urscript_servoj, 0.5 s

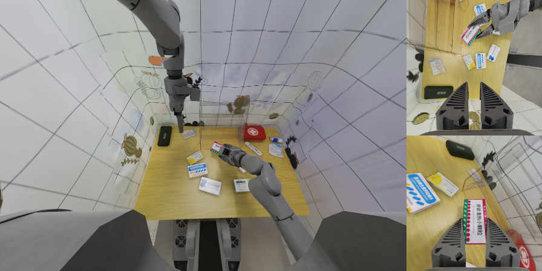R joints -81 -15 -19 -131 -60 -35 45, 423 -100 89, 63 24 -74, 76 -42 50, 69. L joints -82 10 151 -95 -86 38 -52, 434 141 305, -22 4 -98, -97 -15 21, 36. Base. Head 0 53. Camera 53 25 745, 60 1 -80, 1 -100 0
servoj([-1.4101, -0.2572, -0.3280, -2.2839, -1.0526, -0.6188, 0.7897]) # right
rq_move(108) # right
servoj([-1.4398, 0.1727, 2.6334, -1.6610, -1.4955, 0.6576, -0.9103]) # left
rq_move(179) # left
set_base([0.000, 0.000, 0.0000])
set_head([0.0000, 0.9278])

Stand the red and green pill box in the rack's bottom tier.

servoj([-1.4888, -0.4537, -0.3216, -2.3447, -1.1329, -0.4342, 0.6597]) # right
rq_move(115) # right
rq_move(178) # left
